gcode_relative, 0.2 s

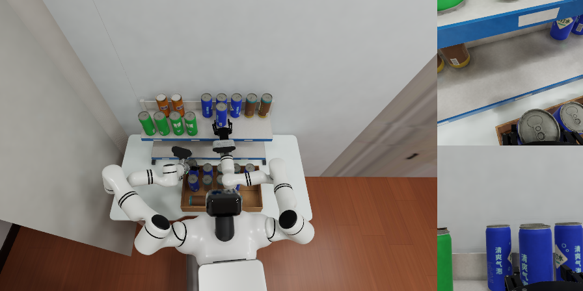R 540 -21 388, 100 5 -1, 5 -100 0, 62. L 406 150 184, 51 -19 -84, -34 -94 0, 56. Camera -150 29 1319, 51 -2 -86, -5 -100 0

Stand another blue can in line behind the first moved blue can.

T1 G91 G1 X-28.0 Y1.2 Z-3.8 A-0.4 B1.6 C4.8 S62.0
T2 G91 G1 X5.4 Y-1.7 Z28.7 A0.2 B-0.4 C0.6 S15.7
